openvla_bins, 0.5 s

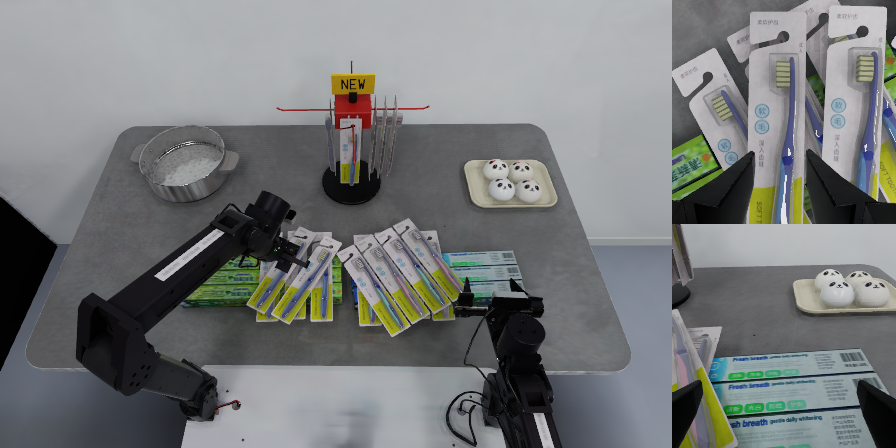R 332 128 878, 4 -66 75, 100 4 -2, 92. L -123 72 907, 16 25 95, 89 38 -25, 30. Camera 918, -2 -56 -83

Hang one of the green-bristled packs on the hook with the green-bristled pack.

128 128 128 128 128 128 255 126 132 133 124 127 129 81
